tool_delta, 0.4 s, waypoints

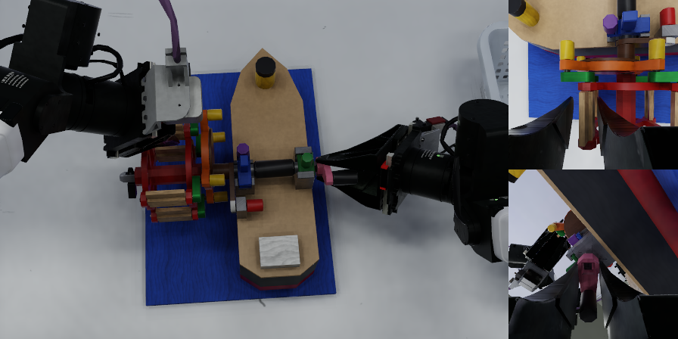R 101 750 302, -86 35 37, 4 77 -63, 21. L -92 708 334, 76 64 16, 6 18 -98, 24. Camera 860, 1 93 37, 100 -1 0

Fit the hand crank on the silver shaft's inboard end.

R496498506500500500479 L500500500500500500499
